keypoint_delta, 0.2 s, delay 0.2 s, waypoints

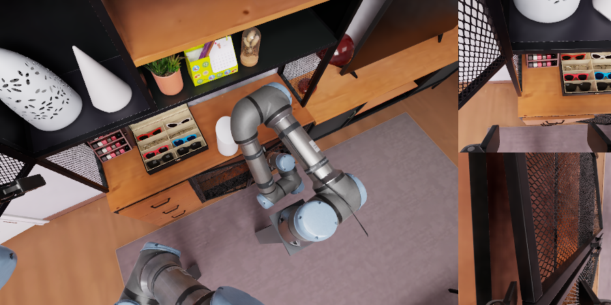R 183 1168 463, -21 88 43, 39 47 -79, 63. L -484 515 125, -17 88 44, 91 -2 41, 87. Camera 644, 0 92 39, 100 0 0

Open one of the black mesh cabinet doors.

R519511491495498502501502496
